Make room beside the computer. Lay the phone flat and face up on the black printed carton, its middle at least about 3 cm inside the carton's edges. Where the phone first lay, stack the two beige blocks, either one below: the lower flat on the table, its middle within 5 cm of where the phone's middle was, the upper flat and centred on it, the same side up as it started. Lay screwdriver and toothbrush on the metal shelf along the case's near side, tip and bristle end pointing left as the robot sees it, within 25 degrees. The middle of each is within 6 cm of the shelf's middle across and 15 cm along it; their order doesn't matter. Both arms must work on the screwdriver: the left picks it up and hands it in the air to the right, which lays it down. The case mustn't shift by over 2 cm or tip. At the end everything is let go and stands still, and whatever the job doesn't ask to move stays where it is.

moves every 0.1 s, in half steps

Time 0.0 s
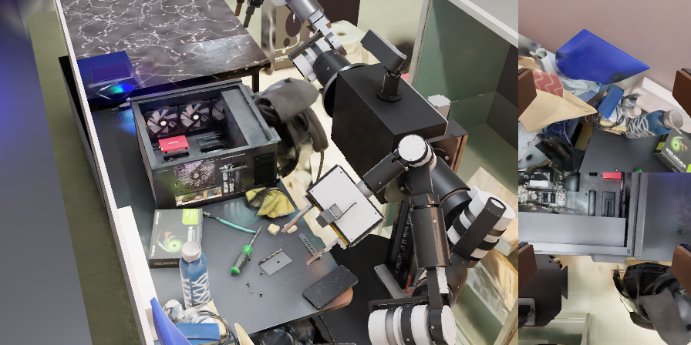C542 R481729689473596490463499593075e498712759 L515729442427563473440460569075e577737401

L492506510501502498500e494498504
L472524534504504491500e479494516
L448548570507506481500e458486531
L430572602509510476500e442482546
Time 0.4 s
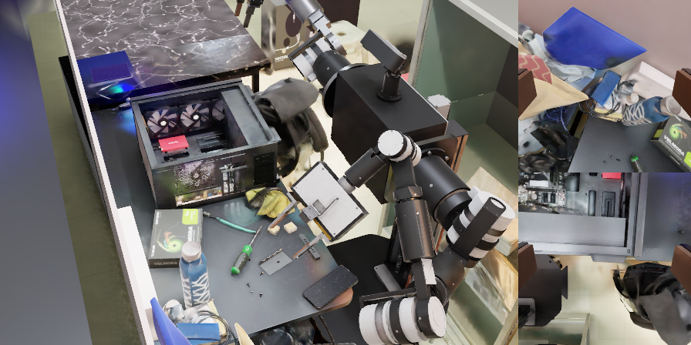C542 R481729689473596490463499593075e498712759 L507736453432570479440463570075e571735406

L422596629512510468500e429480563
L423622648512506462500e416478580
L429642659511502459500e410482596
L441660662509496459500e412486610
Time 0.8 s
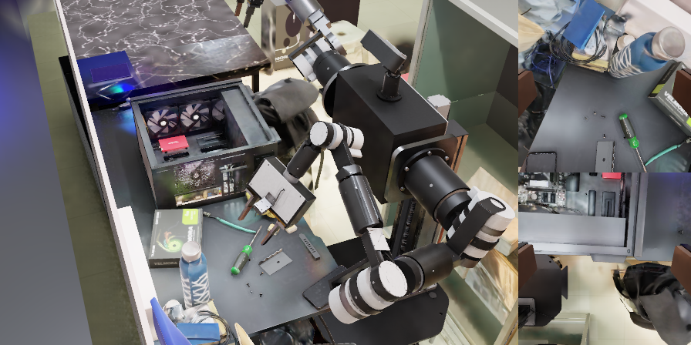C542 R481729689473596490463499593075e498712759 L491763485454588488433474569075e554731424

L457672659507490460500e416490620
L471678650505486463500e422498629
L483676635504482467500e431506632
L491670614499478474500e443510634
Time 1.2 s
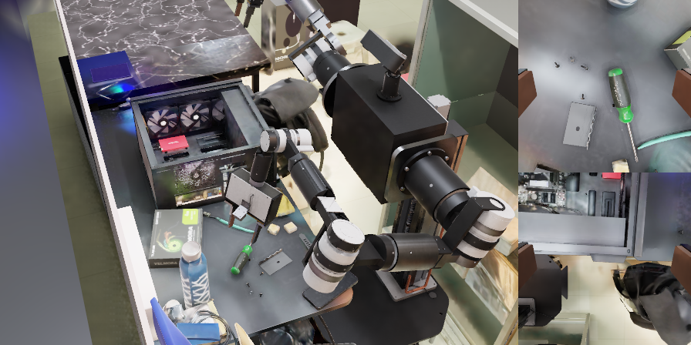C542 R481729689473596490463499593075e498712759 L485801516479597488420490559075e539731451

L494656596496476481500e453512630
L496638578494476487500e465516621
L497618559495478492500e475518606
L496594544495482496500e485516586
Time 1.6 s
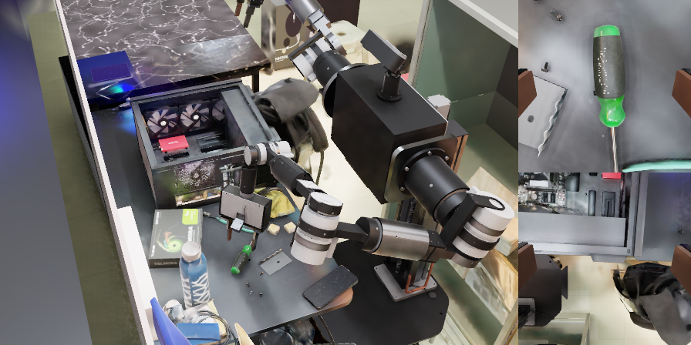C542 R481729689473596490463499593075e498712759 L483829531490598483410499544075e532733474

L495566530496488499500e490512565
L498538516498494499500e495508537
L500514506e499504515
hold
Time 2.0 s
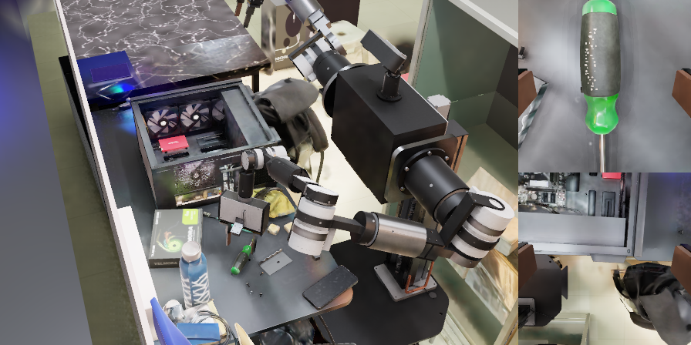C542 R481729689473596490463499593075e498712759 L483836535491598481409500541075e531735482

hold
hold
hold
L503508499500498500475
L503516499500498500475
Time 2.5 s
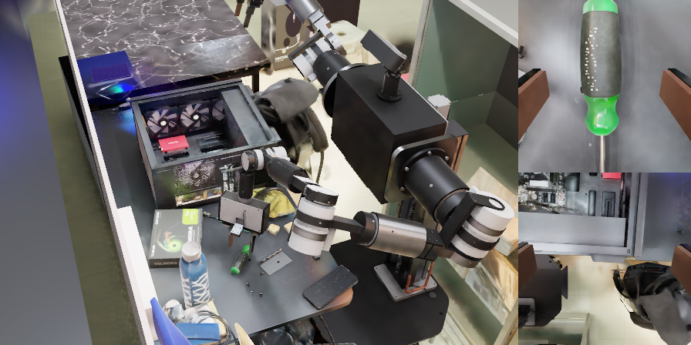C542 R481729689473596490463499593075e498712759 L483837535491598481408500540057e530736482

L500518500500500500490
L500518500
L502518501e494524493
L502518501e494528493
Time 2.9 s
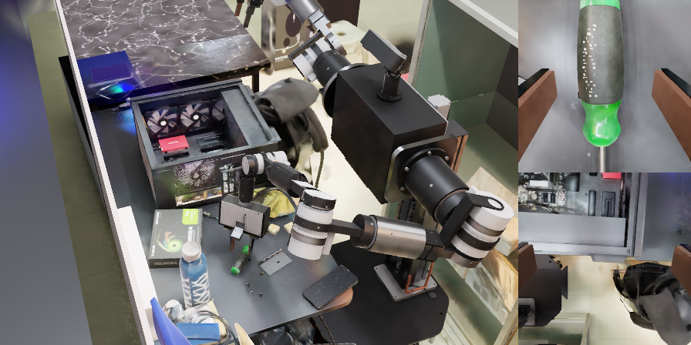C542 R481729689473596490463499593075e498712759 L483841535491598481408499540052e530739481

L502516501
L502510501
L502510501
L500510500
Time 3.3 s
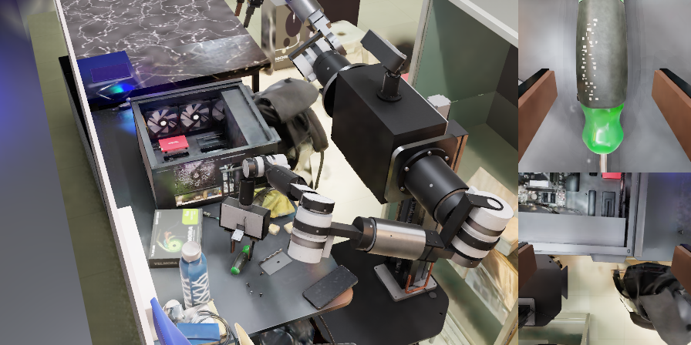C542 R481729689473596490463499593075e498712759 L483843535491598481408500540052e529741481

L500510500e496522494
L502510501e495524492
L502510501
L500508500
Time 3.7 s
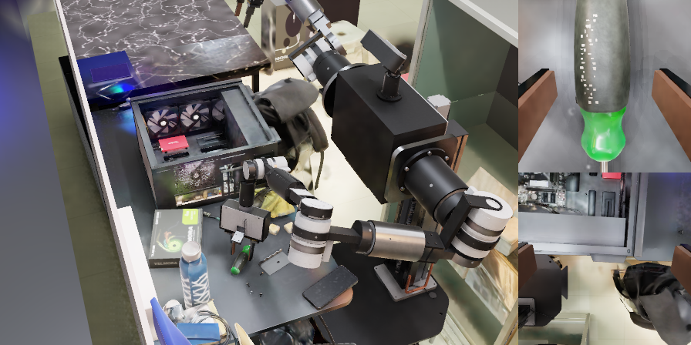C542 R481729689473596490463499593075e498712759 L484845535491598481408500540052e528744480

L500508500
L500508500
L502504501
L502502501e498518493
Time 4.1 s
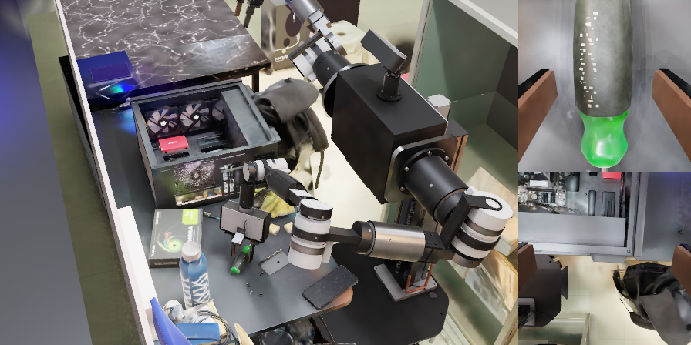C542 R481729689473596490463499593075e498712759 L484846535491598481408500540052e528745480

L500504500e497522492
L500508500
L500506500
L500504500
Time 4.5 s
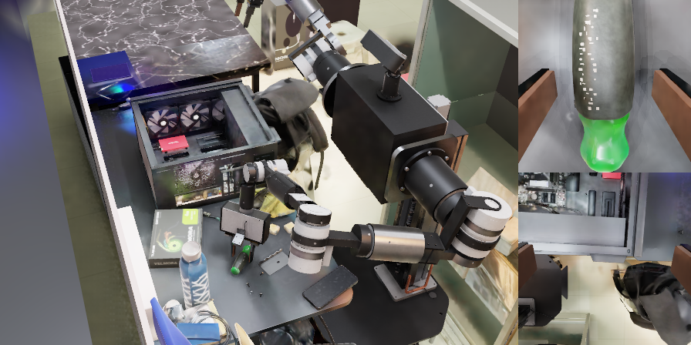C542 R481729689473596490463499593075e498712759 L484847535491598481408500540052e528748479

L500504500
L500504500
L500504500e498518495
L502506501e498520495
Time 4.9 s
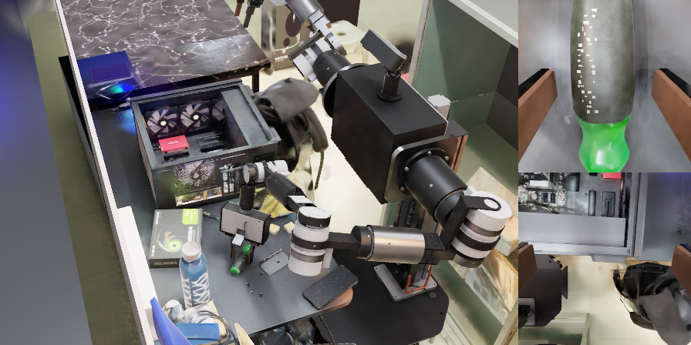C542 R481729689473596490463499593075e498712759 L484848535491598481408499540052e528750479

L502506501
L500504500
hold
hold
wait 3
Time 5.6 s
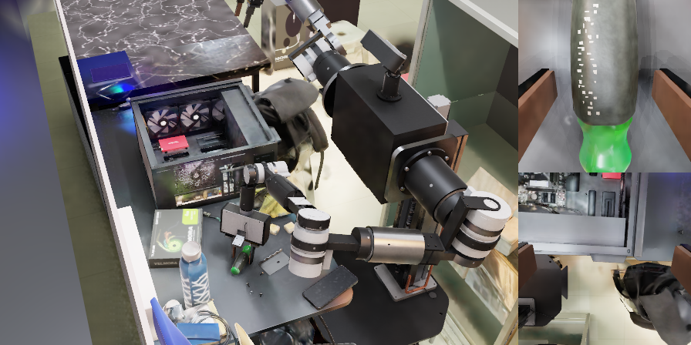C542 R481729689473596490463499593075e498712759 L484849535491598481408500540052e528751478

L500500500500498500460
L500500500500498500460
L500500500500500500469
L500500500500500500469
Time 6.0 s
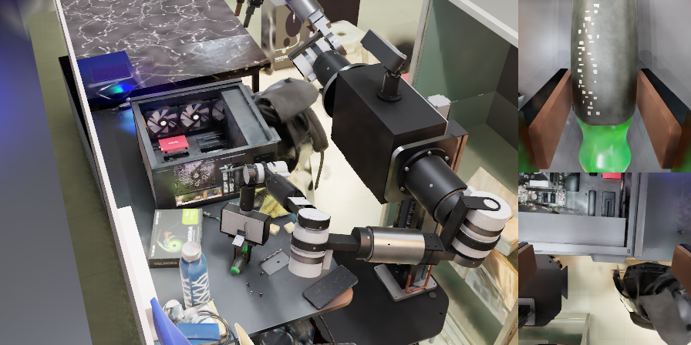C542 R481729689473596490463499593075e498712759 L484849535491598481408499539032e528751478

L500500500500500500469
L502470501
L501438503500504500490
L503430510500514500490
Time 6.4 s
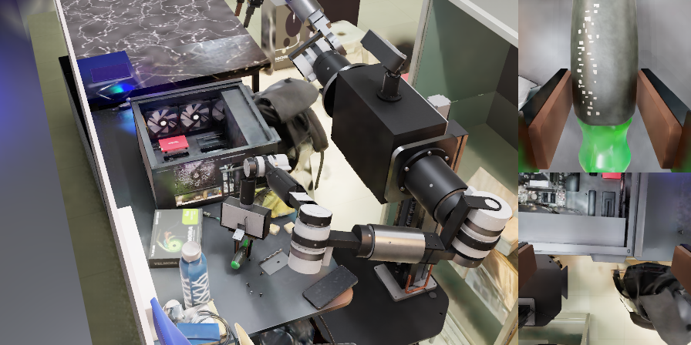C542 R481729689473596490463499593075e498712759 L484841535491598482409500542032e528747478

L506434513500522500490
L510446519499530502490
L512456524499536502490
L512460524500536500490
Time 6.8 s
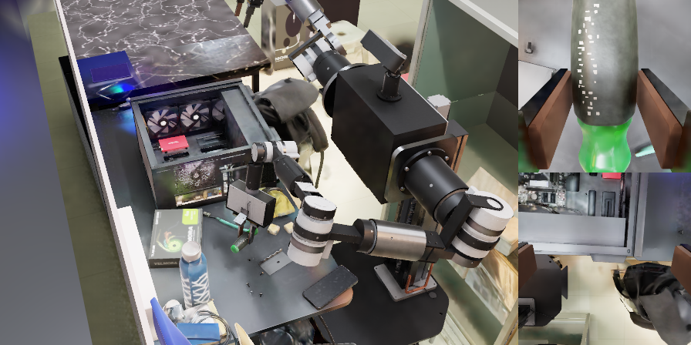C542 R481729689473596490463499593075e498712759 L487830540487598484422500562032e530740477

L512460524500536500490
L512460524500536500490
L512460524500536500490e502490494
L512458524500536500490
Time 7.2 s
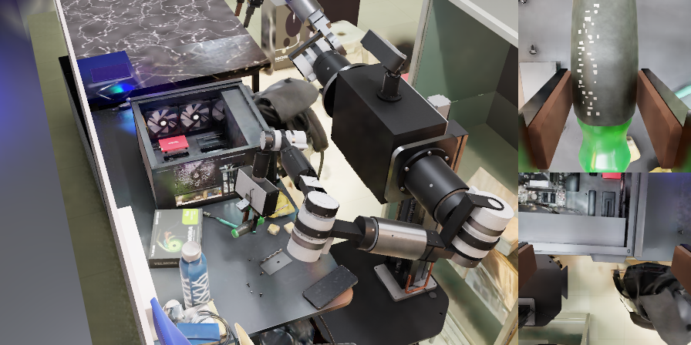C542 R481729689473596490463499593075e498712759 L489821545483598488442500582033e530737476

L514460526502536501490
L512460526502536501490
L512460524500536500490
L512460524500536500490
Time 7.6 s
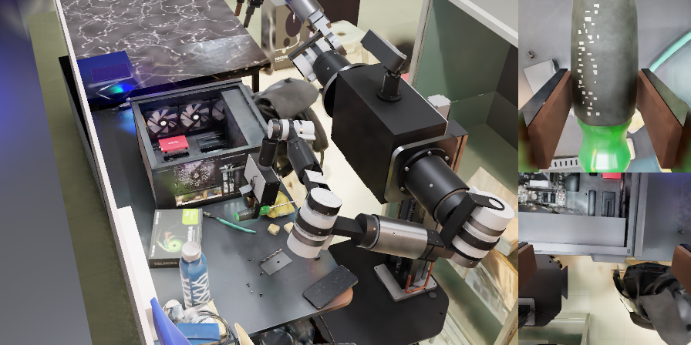C542 R481729689473596490463499593075e498712759 L492813550481598494467500594033e531734476

L514460525500538500490
L514458525500536500490
L512458524500536500490
L512460526500536500490
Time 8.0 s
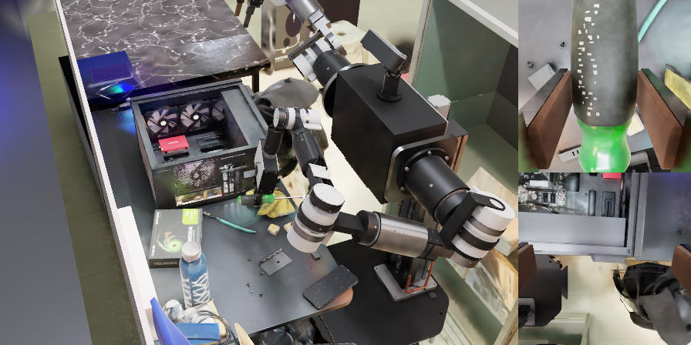C542 R481729689473596490463499593075e498712759 L495804555480598499495500600033e532730476

L514460526500536500490
L514460525502536501490e508476501
L514460525502536501490e510474502
L512460524499536502490
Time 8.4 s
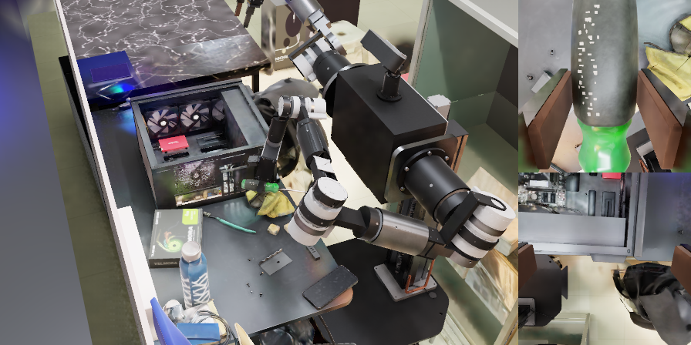C542 R481729689473596490463499593075e498712759 L498796561480598505523499597032e534727476

L512460524499536502490
L511464521500532500490
L512468519500528500490
L507482511500514500490
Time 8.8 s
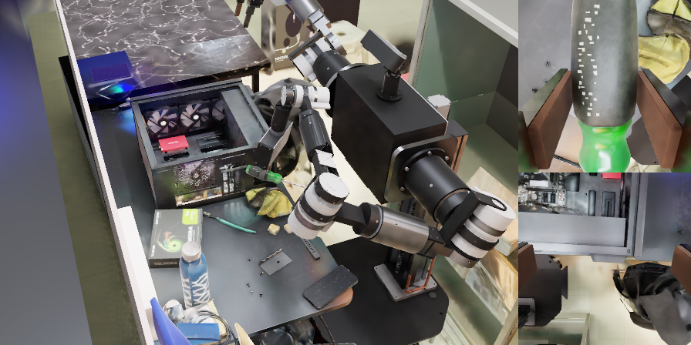C542 R481729689473596490463499593075e498712759 L500789565482598509544500590032e534725478

L501496503e504488501
Le504490500
hold
hold
